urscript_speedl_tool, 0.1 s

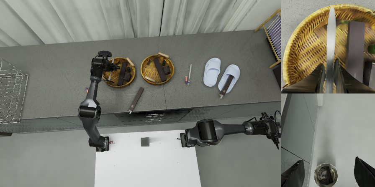R 666 844 99, 67 74 10, 15 0 -99, 60. L -229 897 506, 7 90 44, 99 -2 -12, 9. Camera 1017, -3 94 33, 100 3 0

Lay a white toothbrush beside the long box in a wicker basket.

speedl(in_tool([0.000, 0.000, 0.000, 0.00, 0.00, 0.00]), a=5) # right
rq_move(103) # right
speedl(in_tool([0.005, 0.067, 0.072, -0.02, -0.03, 0.11]), a=5) # left
rq_move(254) # left
